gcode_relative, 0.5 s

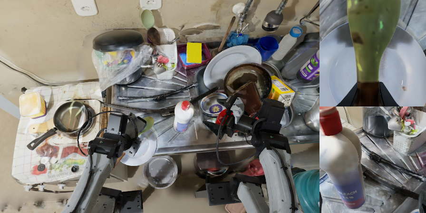R 263 -159 188, 59 72 -35, 77 -64 -2, 97. L 221 139 82, 32 -25 -91, -61 -79 1, 18. Camera 3 46 884, 40 -2 -92, -9 -100 -1

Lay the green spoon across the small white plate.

T1 G91 G1 X0.0 Y0.0 Z0.0 A0.0 B0.0 C0.0 S97.9
T2 G91 G1 X-0.4 Y-0.7 Z-28.7 A0.0 B0.0 C0.0 S0.0
